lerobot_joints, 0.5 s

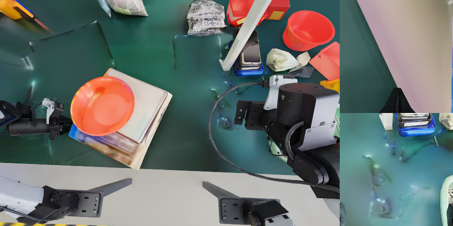R joints 15 64 55 -40 15 10, 310 -275 206, 68 -9 -73, -5 -100 8, 98. L joints 36 120 62 -57 50 89, 283 354 14, 23 -78 -58, -72 -54 44, 0. Camera 141 -40 617, 32 3 -95, 4 -100 -2
{"right_j1.pos": 14.6, "right_j2.pos": 63.5, "right_j3.pos": 54.6, "right_j4.pos": -39.9, "right_j5.pos": 15.1, "right_j6.pos": 9.7, "right_grip.pos": 99, "left_j1.pos": 35.8, "left_j2.pos": 119.9, "left_j3.pos": 62.0, "left_j4.pos": -57.0, "left_j5.pos": 50.0, "left_j6.pos": 88.5, "left_grip.pos": 0}

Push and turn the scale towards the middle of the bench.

{"right_j1.pos": 14.6, "right_j2.pos": 63.5, "right_j3.pos": 54.6, "right_j4.pos": -39.9, "right_j5.pos": 15.1, "right_j6.pos": 9.7, "right_grip.pos": 100, "left_j1.pos": 31.6, "left_j2.pos": 117.6, "left_j3.pos": 57.0, "left_j4.pos": -54.8, "left_j5.pos": 56.9, "left_j6.pos": 88.6, "left_grip.pos": 0}
